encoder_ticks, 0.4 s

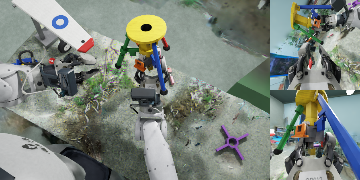R joints -68 -55 39 -91 -58 18 -41, 513 -86 276, 69 38 61, 39 -91 13, 60. L joints 150 46 -122 -138 43 51 -4, 399 43 295, 73 -67 -17, -53 -39 -75, 29. Camera 176 -213 956, 30 17 -94, 48 -88 0
1270,1423,2495,1007,1386,2252,1579,60,3750,2574,663,477,2535,2625,2008,29

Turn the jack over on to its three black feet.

1271,1420,2494,1007,1385,2247,1577,20,3737,2718,558,521,2781,2699,1671,29
